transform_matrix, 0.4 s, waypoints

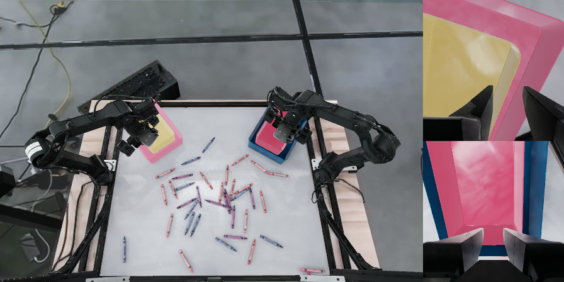R 162 -281 122, 4 7 -100, -59 -80 -7, 26. L 136 286 106, 4 -5 -100, -81 58 -6, 25. Camera -296 10 1036, 42 0 -91, -1 -100 0
right matrix: 0.807 -0.590 0.037 0.162 -0.591 -0.804 0.066 -0.281 -0.009 -0.075 -0.997 0.122; gripper: 0.026
left matrix: -0.579 -0.815 0.036 0.136 -0.815 0.576 -0.055 0.286 0.024 -0.061 -0.998 0.106; gripper: 0.025

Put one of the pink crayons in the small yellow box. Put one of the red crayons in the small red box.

right matrix: 0.599 -0.800 0.001 0.125 -0.800 -0.599 0.021 -0.173 -0.016 -0.013 -1.000 0.117
left matrix: 0.004 -1.000 0.010 0.088 -0.999 -0.004 -0.032 0.250 0.032 -0.010 -0.999 0.107; gripper: 0.026
